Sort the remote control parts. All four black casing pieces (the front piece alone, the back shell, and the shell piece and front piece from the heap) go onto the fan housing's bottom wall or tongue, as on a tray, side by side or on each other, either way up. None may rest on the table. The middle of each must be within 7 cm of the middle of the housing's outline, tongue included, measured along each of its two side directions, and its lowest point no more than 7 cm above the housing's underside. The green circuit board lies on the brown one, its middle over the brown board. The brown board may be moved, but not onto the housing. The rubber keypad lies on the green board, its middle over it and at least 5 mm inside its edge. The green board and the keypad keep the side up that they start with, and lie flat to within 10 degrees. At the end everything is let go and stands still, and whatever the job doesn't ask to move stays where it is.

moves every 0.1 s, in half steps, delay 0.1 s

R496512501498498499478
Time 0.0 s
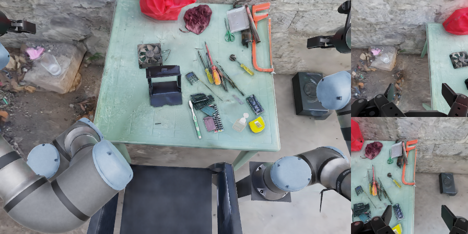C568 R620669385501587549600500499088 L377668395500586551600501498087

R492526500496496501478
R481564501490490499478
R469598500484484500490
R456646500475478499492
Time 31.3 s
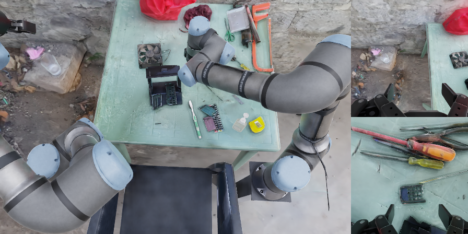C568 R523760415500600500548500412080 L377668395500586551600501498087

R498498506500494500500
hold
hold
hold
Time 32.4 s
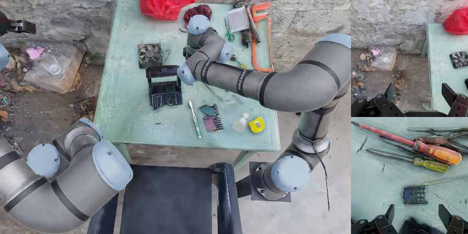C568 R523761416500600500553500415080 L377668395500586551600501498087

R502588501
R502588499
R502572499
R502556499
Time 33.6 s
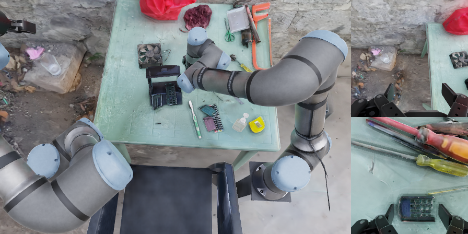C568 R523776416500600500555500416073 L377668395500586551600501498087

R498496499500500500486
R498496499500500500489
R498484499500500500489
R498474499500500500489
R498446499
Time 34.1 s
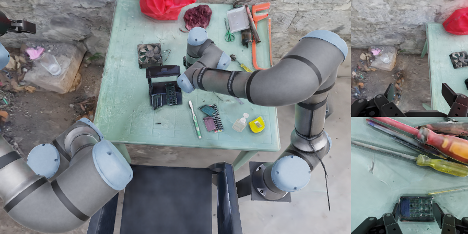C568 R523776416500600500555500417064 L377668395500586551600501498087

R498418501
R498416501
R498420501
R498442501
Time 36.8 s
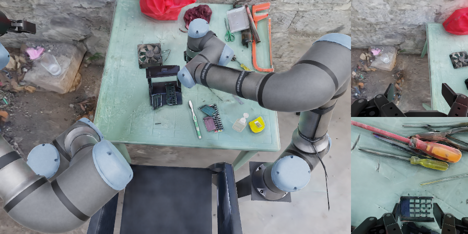C568 R523764414500600500547499412064 L377668395500586551600501498087

R502494380500636506490
R503494360500654506490
R504494348500664506490
R493494351502670507490
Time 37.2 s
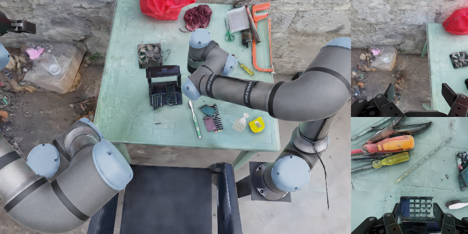C568 R523763401499600500498500400064 L377668395500586551600501498087

R480494355502676507490
R435494389505682505490
R395496421505688505490
R359502463505678504490
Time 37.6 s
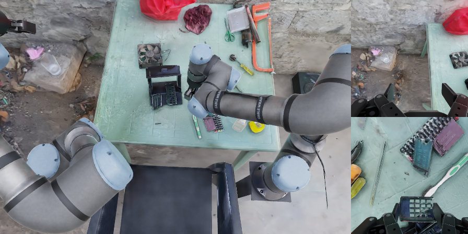C568 R522763386498600502442500419064 L377668395500586551600501498087

R331510497505668504490
R343522513505638504490
R364534519503608503490
R404538517504572501490
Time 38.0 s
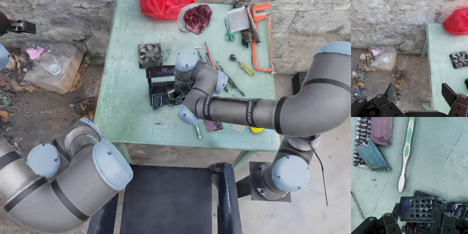C568 R508764384499600505406500466064 L377668395500586551600501498087

R441538513502542501490
R467532507502520501490
R482524505502510501490
R491516504
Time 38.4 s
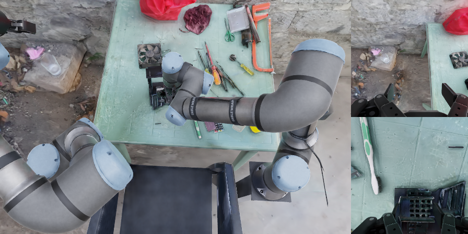C568 R499768385500600506401501489064 L377668395500586551600501498087

R495510505
R497506503500500500514
R497504503500500500514
R498502501500500500514
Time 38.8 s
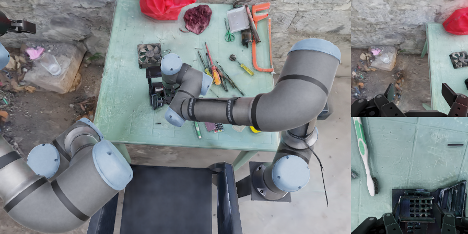C568 R498770385500600506401501490064 L377668395500586551600501498087

R498500501499500502514
R498498501499500502506
hold
hold
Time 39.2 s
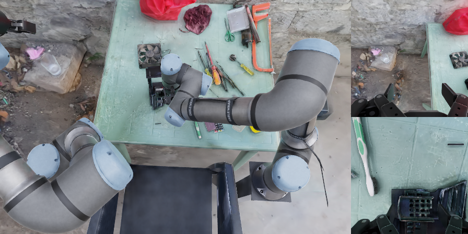C568 R498770386500600506401500490077 L377668395500586551600501498087

hold
hold
hold
hold
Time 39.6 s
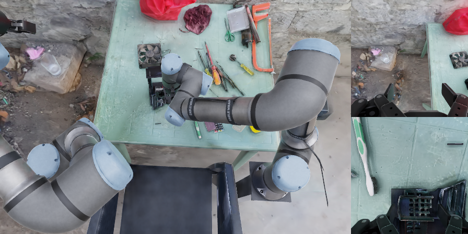C568 R498770385499600505401500490077 L377668395500586551600501498087

R500488500
R500476500
R508452494501496498500
R516432488501494498500
R539436471500472500500
R558446454500450500500
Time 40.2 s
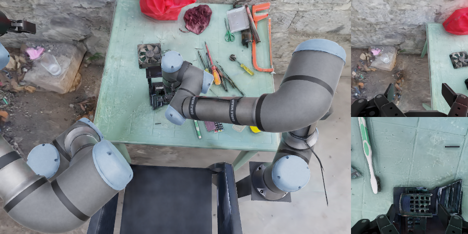C568 R498765385499600505401500489077 L377668395500586551600501498087

R587466431498410499510
R609482412497376497510
R623492399497348497510
R633498391497328495510
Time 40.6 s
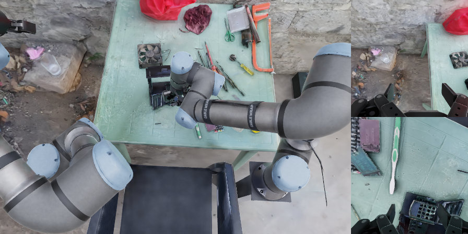C568 R507760378498600504409500458082 L377668395500586551600501498087

R638502389497318495500
R641504387497312495500
R631506395498322493500
R620506404498334493500
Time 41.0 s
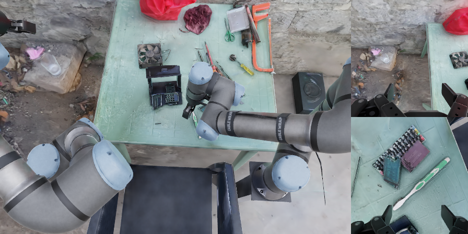C568 R523760365497600501459500409087 L377668395500586551600501498087

R595506425500366494500
R572504443499400496500
R547504465501436498500
R529504479501464498500
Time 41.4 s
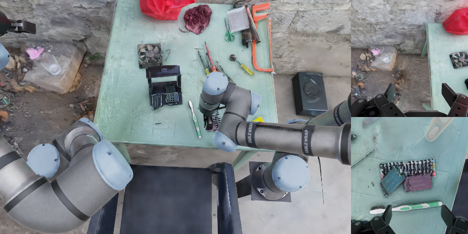C568 R535760356499600500517500401087 L377668395500586551600501498087

R516504488501480498500
R508502494501490498500
R505502497
R504502499
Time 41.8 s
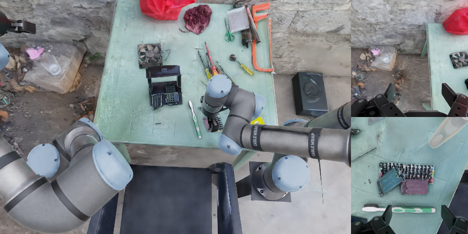C568 R537760354499600500528500404087 L377668395500586551600501498087

R504502499
hold
hold
hold
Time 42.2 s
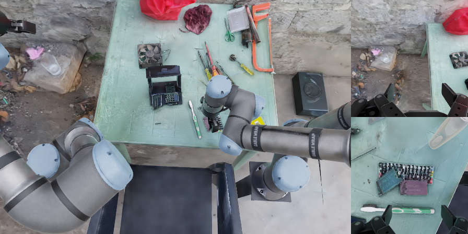C568 R538760353500600500530500404087 L377668395500586551600501498087

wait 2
R499512502
R501526504
R501554504
R501580504
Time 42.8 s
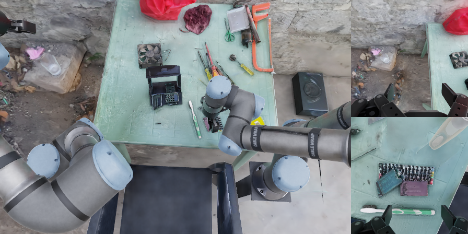C568 R538761354500600500529500404087 L377668395500586551600501498087

R501588502
R499588502
R500572500
R500556500
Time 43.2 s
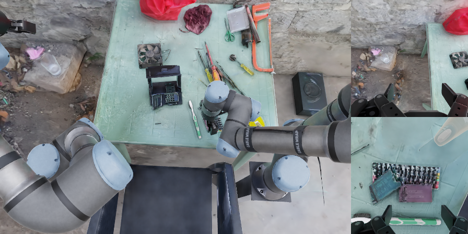C568 R538771354500600500529500404087 L377668395500586551600501498087

R500536500
R500522500
R500512500
R500506500
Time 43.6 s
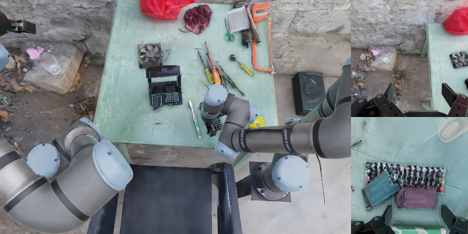C568 R538776354500600500529500404087 L377668395500586551600501498087

hold
hold
R500500500499502502472
R498500499499502502472
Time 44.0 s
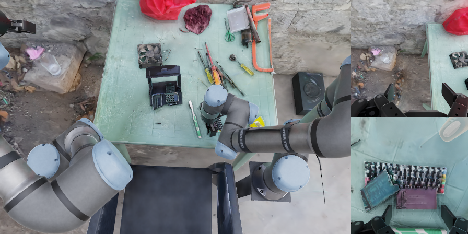C568 R538777354500600500529500404087 L377668395500586551600501498087

R498500499500502500472
hold
R499498498498500499486
R501498498498500499490
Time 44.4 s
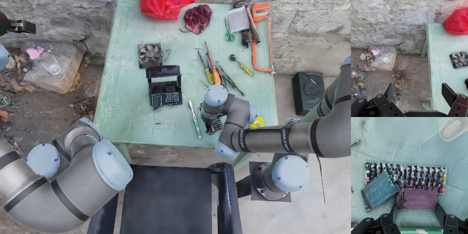C568 R538777354500600500528500404070 L377668395500586551600501498087

R501490498498500499490
R499482498498500499490
R499464498
R498446499
